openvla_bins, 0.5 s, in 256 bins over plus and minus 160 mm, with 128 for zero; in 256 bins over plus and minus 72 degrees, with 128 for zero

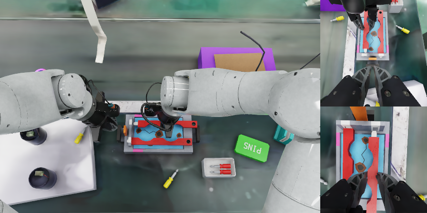R 15 59 850, -18 38 91, 1 -92 38, 24. L -146 60 777, 33 36 87, 0 92 -38, 5. Camera 859, 1 -38 -92

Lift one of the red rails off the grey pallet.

195 150 89 128 128 128 39 128 128 128 128 128 128 12
